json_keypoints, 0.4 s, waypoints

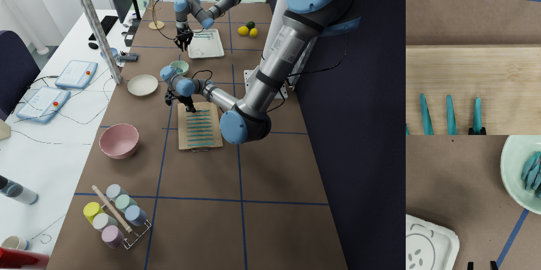R 556 -256 86, 0 0 -100, 88 47 0, 22. L 457 275 33, -37 -4 -93, 11 -99 1, 9. Camera 375 1115 994, 2 -57 -82, -100 -3 0
{"right": {"points": [555.9, -255.6, 206.4, 537.3, -265.6, 86.5, 574.1, -246.2, 86.4]}, "left": {"points": [502.1, 280.1, 144.5, 459.0, 260.3, 33.4, 455.9, 289.2, 33.2]}}

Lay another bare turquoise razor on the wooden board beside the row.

{"right": {"points": [526.5, -448.0, 203.8, 517.8, -467.5, 83.9, 535.2, -429.6, 83.7]}, "left": {"points": [501.1, 279.8, 143.1, 457.3, 264.7, 32.0, 455.2, 284.6, 31.9]}}
